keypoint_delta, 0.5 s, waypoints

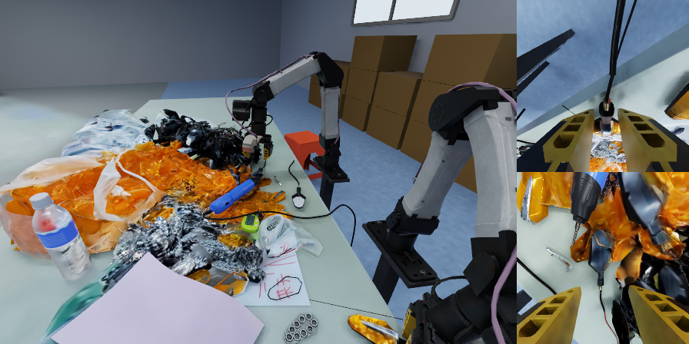R -10 409 863, -7 99 -11, -96 -3 28, 61. L 266 479 225, -30 94 13, -47 -3 -88, 30. Camera 503, 0 49 87, 100 1 0

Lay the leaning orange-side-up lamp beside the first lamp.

R504502501505496497514504494 L499503505508501520498498500
